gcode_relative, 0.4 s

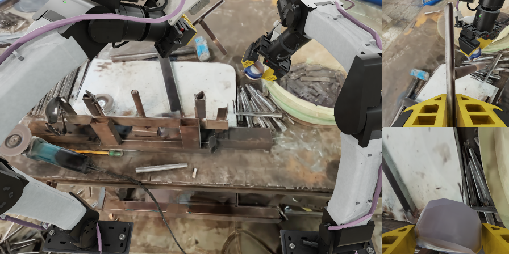R 443 -131 169, 21 44 -87, -20 -86 -48, 58. L 334 48 380, 65 -57 -50, -76 -56 -34, 7. Camera -146 2 712, 57 6 -82, 6 -100 -3

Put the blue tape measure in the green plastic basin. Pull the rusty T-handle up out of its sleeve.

T1 G91 G1 X43.8 Y-88.4 Z-8.5 A0.2 B1.0 C-27.5 S40.4
T2 G91 G1 X2.9 Y-60.6 Z-29.6 A-13.7 B7.8 C6.3 S0.0
